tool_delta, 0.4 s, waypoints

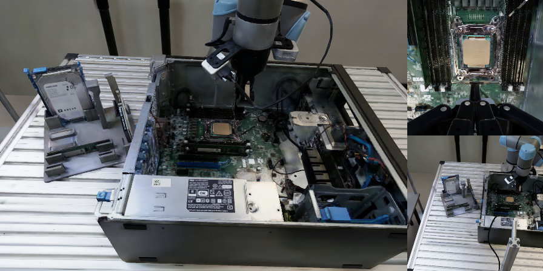R 102 377 452, 0 100 0, 2 0 100, 0. Camera 477, 4 72 69, 100 -5 0

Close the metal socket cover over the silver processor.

R523500511500500499499
